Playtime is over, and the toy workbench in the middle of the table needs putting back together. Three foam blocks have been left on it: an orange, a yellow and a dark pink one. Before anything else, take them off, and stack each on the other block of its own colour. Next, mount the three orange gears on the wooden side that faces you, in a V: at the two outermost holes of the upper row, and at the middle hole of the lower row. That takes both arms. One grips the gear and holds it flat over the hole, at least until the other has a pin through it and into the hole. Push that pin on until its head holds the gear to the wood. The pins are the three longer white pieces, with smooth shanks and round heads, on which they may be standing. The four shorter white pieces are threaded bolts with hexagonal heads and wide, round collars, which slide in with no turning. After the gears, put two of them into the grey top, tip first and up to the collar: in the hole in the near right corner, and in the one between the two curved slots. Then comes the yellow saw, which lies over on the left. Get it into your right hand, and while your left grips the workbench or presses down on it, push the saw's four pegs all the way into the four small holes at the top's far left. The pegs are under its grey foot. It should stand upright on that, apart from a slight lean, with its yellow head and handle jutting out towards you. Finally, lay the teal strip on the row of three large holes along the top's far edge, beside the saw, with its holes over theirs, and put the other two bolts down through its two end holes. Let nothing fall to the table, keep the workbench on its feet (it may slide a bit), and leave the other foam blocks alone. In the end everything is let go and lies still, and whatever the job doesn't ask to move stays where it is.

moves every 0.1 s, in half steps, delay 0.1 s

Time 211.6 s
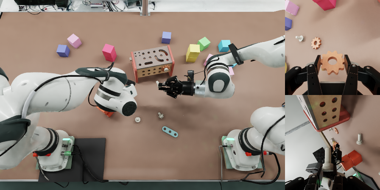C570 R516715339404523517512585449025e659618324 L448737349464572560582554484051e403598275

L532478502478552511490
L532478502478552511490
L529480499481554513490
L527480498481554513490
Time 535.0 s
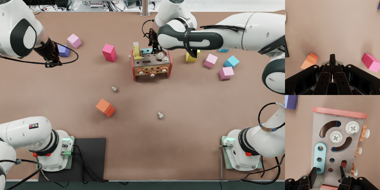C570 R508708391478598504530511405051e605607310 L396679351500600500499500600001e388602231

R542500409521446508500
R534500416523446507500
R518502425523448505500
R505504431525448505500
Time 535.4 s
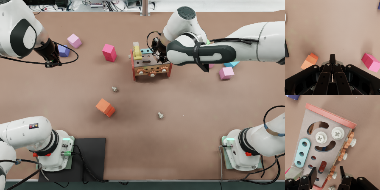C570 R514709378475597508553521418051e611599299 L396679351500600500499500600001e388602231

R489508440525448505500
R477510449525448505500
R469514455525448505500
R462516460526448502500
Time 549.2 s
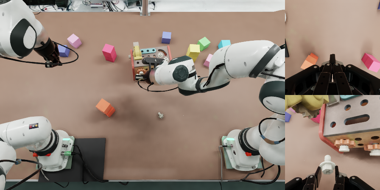C570 R489724356451581532587547515032e597605298 L396679351500600500499500600001e388602231

R533472510479522513490
R526474510481520513490
R525474513483520512490
R526474517483520512490
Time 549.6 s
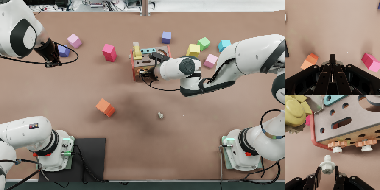C570 R494721358449581528584554498032e605603302 L396679351500600500499500600001e388602231

R528472520483522512490
R528472520485522511490
R528472522484522509490
R526472521484522509490
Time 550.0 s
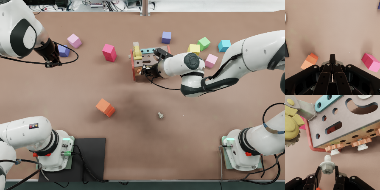C570 R496719360448581526581557486032e610602304 L396679351500600500499500600001e388602231

R524470522484522509490
R523470524485522511490
R529466531479528513490
R533462536472534517490
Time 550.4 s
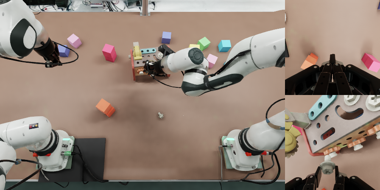C570 R500716362447581524577558473032e616601305 L396679351500600500499500600001e388602231

R535458543468538519490
R534458548465540522490
R527460550463540522490
R519460551462542525490
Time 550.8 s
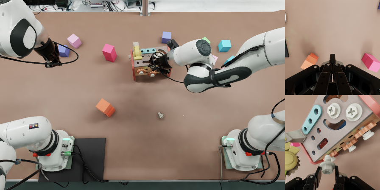C570 R507712367447582522567556451032e624600306 L396679351500600500499500600001e388602231

R505460555460542526490
R494460561460544526490
R479462570457546524490
R467464580457546524490
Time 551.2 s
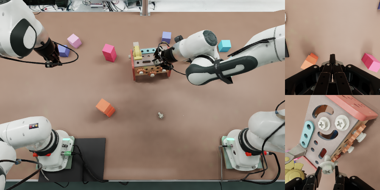C570 R511709374445582517550549429032e631602311 L396679351500600500499500600001e388602231

R453468589457548522490
R445476598457548522490
R436486601456548521490
R433490599458546520490
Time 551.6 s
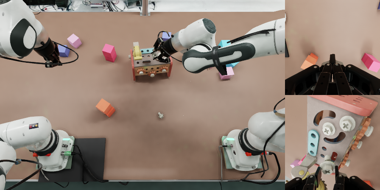C570 R508707383443581514533538414032e631605316 L396679351500600500499500600001e388602231

R446492579468536517490
R447500570473530513490
R450506560477528512490
R450508558478526509490
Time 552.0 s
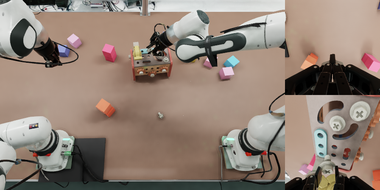C570 R501707392440579510517525405032e627611323 L396679351500600500499500600001e388602231

R453508555480524509490
R458508545485520507490
R464508539490518508490
R469510533492514507490
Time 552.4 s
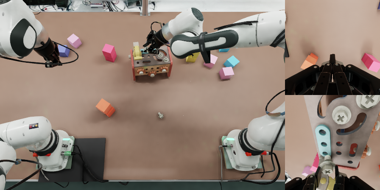C570 R496709395439579508511519403032e623615326 L396679351500600500499500600001e388602231

R472510530494514506490
R474508531496514506490e473520513
R474510531495514504490
R476506531497512505490
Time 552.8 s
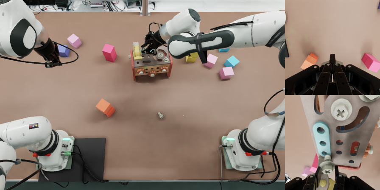C570 R494711395439579507510517402032e621616327 L396679351500600500499500600001e388602231

R481502531497512505490
R485500532497512505490
R490498533497512505490
R490500533497512505490
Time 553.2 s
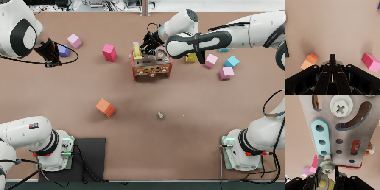C570 R493712395439579507510517402032e619617328 L396679351500600500499500600001e388602231

R489500531497512505490
R490500526497510505490
R490500516499506503490
R494500508
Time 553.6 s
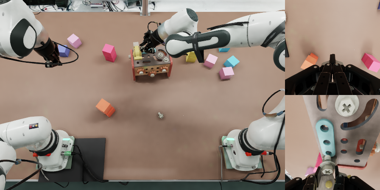C570 R492712399438578509506516401032e619618328 L396679351500600500499500600001e388602231

hold
hold
R504498499
R504498499
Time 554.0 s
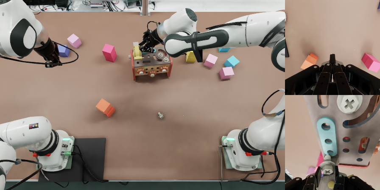C570 R491712399438578509505516401032e618619329 L396679351500600500499500600001e388602231

R504498499
R504498499
R504498499
R504498499
R504498499
R504498499
R504498499
R504498499
R504498499
R504498499
R504500499
R504500499
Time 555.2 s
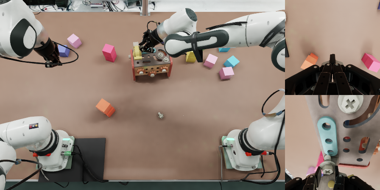C570 R491711399438578510505516402032e618619329 L396679351500600500499500600001e388602231

R503502497
R503502497
R503504497
R505506496
R505508496
R505510496
R506510498
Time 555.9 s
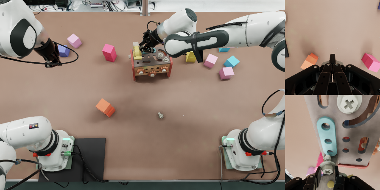C570 R491712399438578509505516401032e618618329 L396679351500600500499500600001e388602231

R504510499
R504510501
R503508501
R501506502
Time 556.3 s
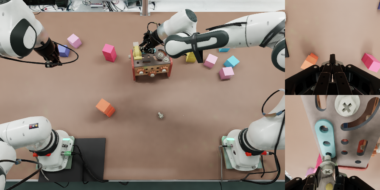C570 R491713398439578509506516401032e618619329 L396679351500600500499500600001e388602231

R501506502
R501504502
R499506503
R499506503
R500506500
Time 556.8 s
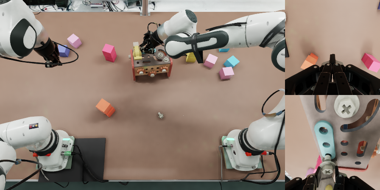C570 R492713398439578509505516401032e618619329 L396679351500600500499500600001e388602231

R500504500
R499504498
hold
hold
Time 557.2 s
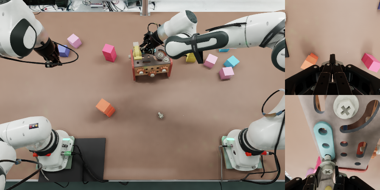C570 R492714398439578510505516401032e618619329 L396679351500600500499500600001e388602231

R500502500
R499502498
R501502497
hold
R501502497
hold
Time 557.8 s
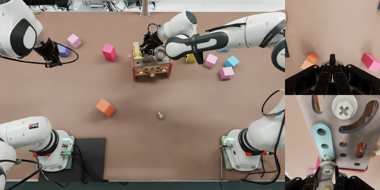C570 R492714398438578510505516401032e618619329 L396679351500600500499500600001e388602231

R503500497
R503500497
R503500497
R501500497496498499490
R499500498493498498490
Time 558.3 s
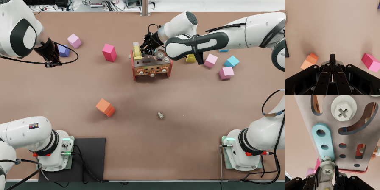C570 R492715398438578510505516401032e618619329 L396679351500600500499500600001e388602231

R498500501488498495490
R494500502486498496490
R491498505484500495490
R490500508484500495490
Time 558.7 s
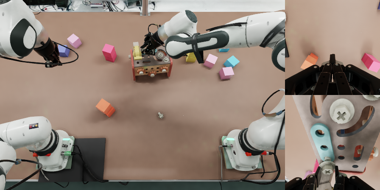C570 R493715397441580506506512401032e619619329 L396679351500600500499500600001e388602231

R488500508487502498490
R486502509491502499490
R483506507494500502490
R483508506
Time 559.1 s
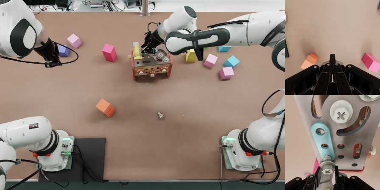C570 R494714397442581504506509401032e618619329 L396679351500600500499500600001e388602231

R483508506
R483506506
R485506505
R489502504
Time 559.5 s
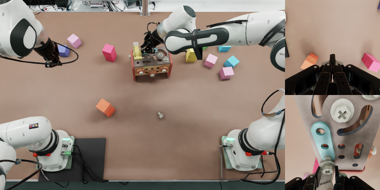C570 R493715398442581503506507400032e618620330 L396679351500600500499500600001e388602231

R494500502
hold
hold
R503498497
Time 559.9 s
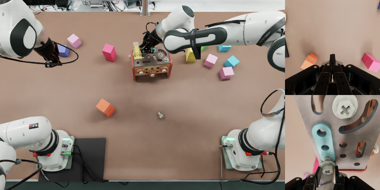C570 R492716398441581502506507400032e617621331 L396679351500600500499500600001e388602231

R503498497
R503498497
R503498497
R503498497
R503498497
R503498497
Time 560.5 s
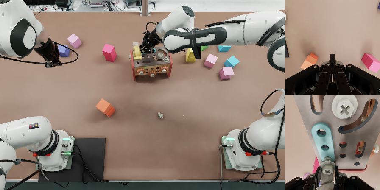C570 R491716398441581502506506400032e617621331 L396679351500600500499500600001e388602231

R503498497
R503498497
R503498497
R503498497
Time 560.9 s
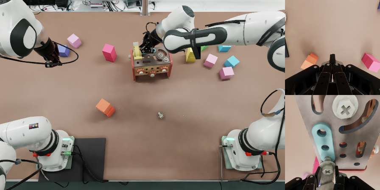C570 R491716398441581502506507400032e617621331 L396679351500600500499500600001e388602231

R503498497
R503498497
R504498499
hold
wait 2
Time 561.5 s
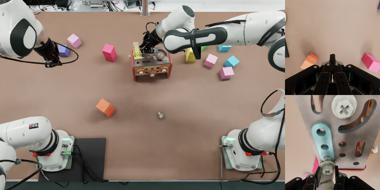C570 R492715398441581502506507400032e617621330 L396679351500600500499500600001e388602231

R501502504510502505490
R501500504520502510490
R503502503520502508490
R506504498512500505490
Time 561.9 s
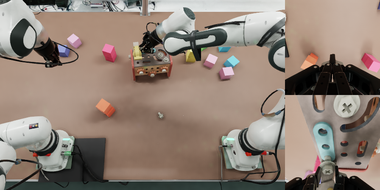C570 R491715399439579506505512401032e617620330 L396679351500600500499500600001e388602231

R508500499507500502490
R507500502
R505500503
hold
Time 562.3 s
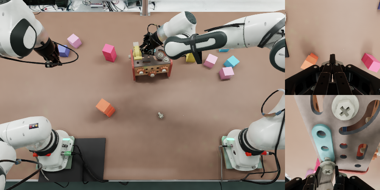C570 R492716398438578509505515401032e618619330 L396679351500600500499500600001e388602231

R503500501
hold
R499500498
R499500496
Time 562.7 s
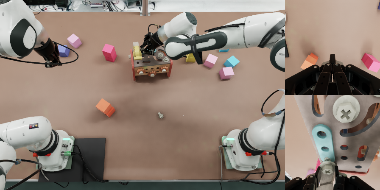C570 R492716398438578510505516401032e618619330 L396679351500600500499500600001e388602231

R499500496
hold
R501500496
hold
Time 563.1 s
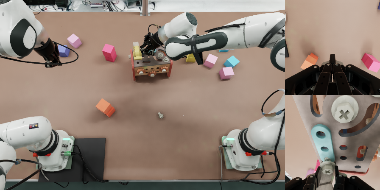C570 R492716398438578510505516401032e618619330 L396679351500600500499500600001e388602231

hold
R501500497
hold
R501500497
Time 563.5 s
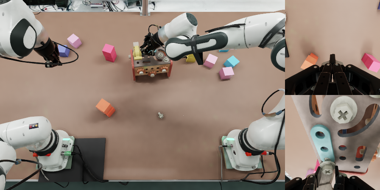C570 R492716398438578510505516401032e618619330 L396679351500600500499500600001e388602231

R501502496
R501502496
R501502497495500497490
R500504500490500495490
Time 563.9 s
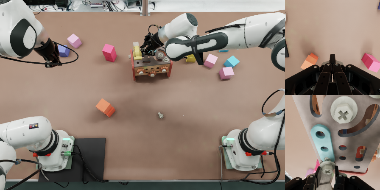C570 R492716397438578510505517402032e619619330 L396679351500600500499500600001e388602231

R498504501485500494490
R499504503482500491490
R496504506480502492490
R494506506479504492490
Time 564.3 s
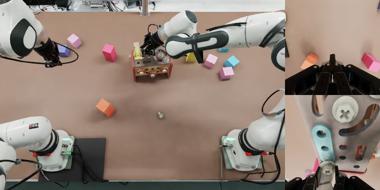C570 R493716397440580505508512401032e619619330 L396679351500600500499500600001e388602231

R490508509481504494490
R487510511482504495490
R483510512484504497490
R479512513484506497490
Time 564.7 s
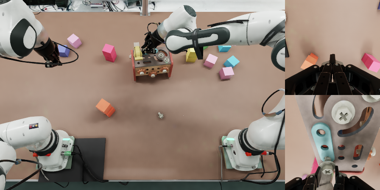C570 R495715397444583500508506401032e618619330 L396679351500600500499500600001e388602231

R475514512484506497490
R471514514482506497490
R471514514483504499490
R471514516483504499490
